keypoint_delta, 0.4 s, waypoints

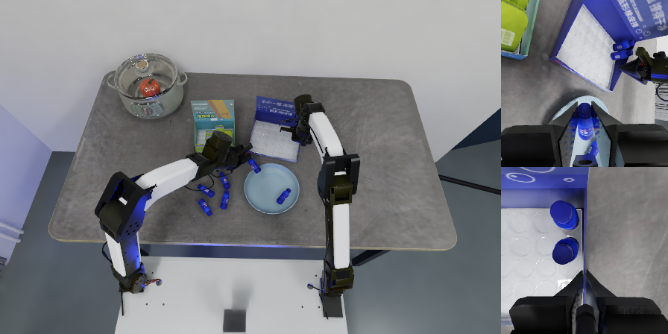R 210 943 615, 5 98 19, 97 0 -24, 2. L 6 878 506, 59 67 46, 71 -70 12, 15. Camera 981, 2 88 47, 100 -2 0

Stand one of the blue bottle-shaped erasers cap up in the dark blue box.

R500501499503499501494499503 L466507517499465530517427562
